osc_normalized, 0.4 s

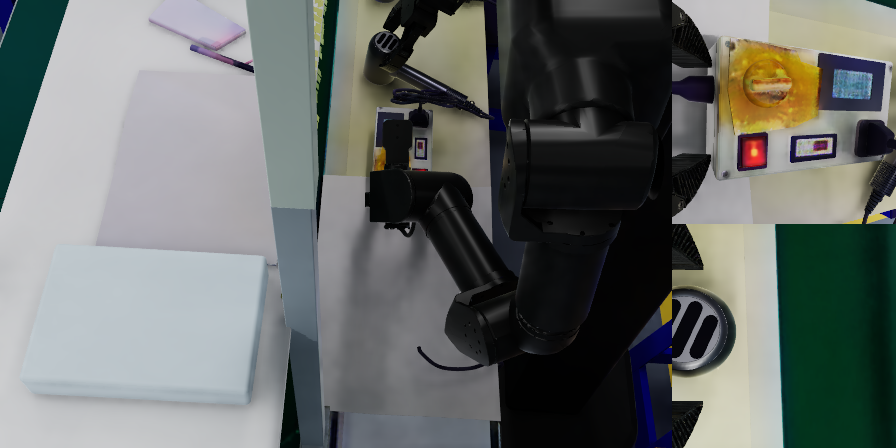R 194 -480 71, 47 -1 -88, -4 -100 0, 101. L 147 -134 46, -9 -53 -85, -99 0 10, 72. Camera 212 715 1347, 4 -52 -85, -100 -7 0

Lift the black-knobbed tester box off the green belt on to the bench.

[-0.014, 0.003, 0.023, 0.000, 0.000, 0.000, -0.91, -0.002, 0.013, 0.006, 0.000, 0.000, 0.000, -0.37]
